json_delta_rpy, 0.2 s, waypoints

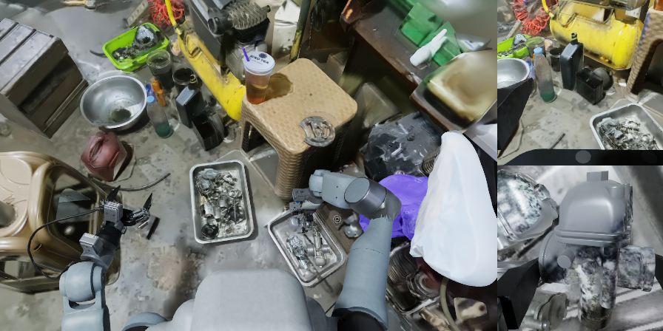R 430 -240 60, -24 13 -96, 97 4 -24, 84. L 421 331 521, 93 -25 -27, -26 -97 0, 101. Camera 35 6 1474, 43 -2 -90, -3 -100 1

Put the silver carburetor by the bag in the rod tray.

{"right": {"position": {"x": -2.4, "y": -1.0, "z": -12.2}, "rotation": {"roll": -0.1, "pitch": 0.0, "yaw": -3.2}, "grip": 0.42}}
